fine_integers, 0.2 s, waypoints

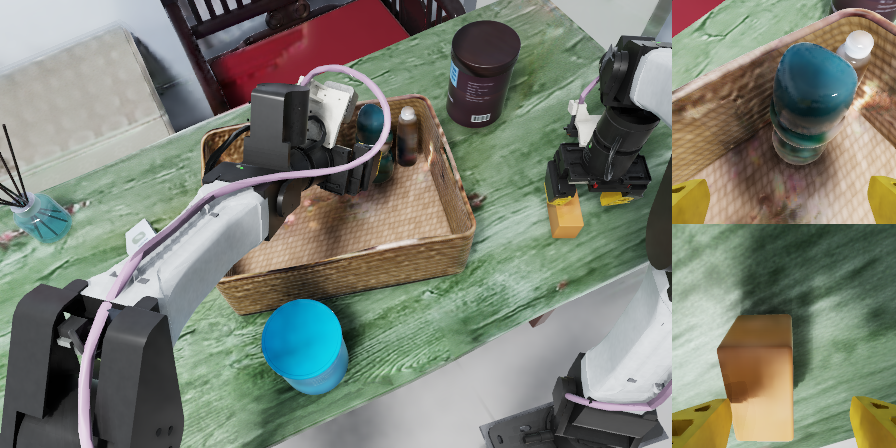R 278 -386 59, -3 2 -100, -34 -94 -1, 57. L 427 -70 146, 55 -54 -63, -68 -73 4, 78. Camera -6 -1 710, 49 -4 -87, -28 -95 -11
27823,-38558,5922,-30805,5373,440,5739,42702,-6960,14631,23956,-9189,11133,7760

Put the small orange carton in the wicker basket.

28450,-37331,3796,-30849,5726,-218,5846,42768,-6948,14561,24000,-9174,11154,7800
